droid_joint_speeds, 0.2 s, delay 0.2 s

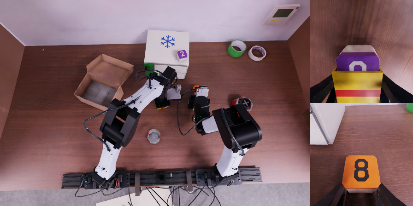R joints 13 114 29 56 18 9, 413 -199 22, 88 -10 -46, -11 -99 0, 40. L joints -35 128 99 -57 4 45, 362 -10 36, 3 -10 -99, -98 -19 -1, 47. Camera 29 34 894, 36 -1 -93, -2 -100 0

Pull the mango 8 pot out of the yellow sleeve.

[0.00, 0.00, 0.00, 0.00, 0.00, 0.00, 0.79, 0.00, 0.00, 0.02, -0.01, 0.00, 0.00, 0.68]
